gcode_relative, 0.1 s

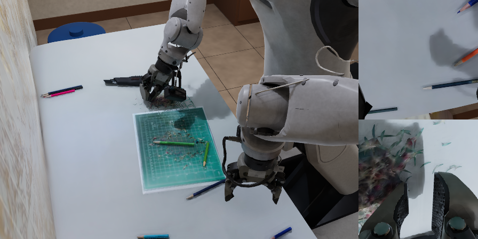R 311 -276 16, 51 1 -86, 86 2 51, 19. L 249 271 135, 0 0 -100, -85 53 0, 90. Camera 585 687 814, -28 -69 -67, -93 37 0

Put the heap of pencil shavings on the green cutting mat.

T1 G91 G1 X-11.5 Y-0.1 Z-0.1 A0.0 B0.0 C0.0 S20.1
T2 G91 G1 X-0.3 Y1.0 Z0.0 A0.2 B0.1 C-0.1 S90.4
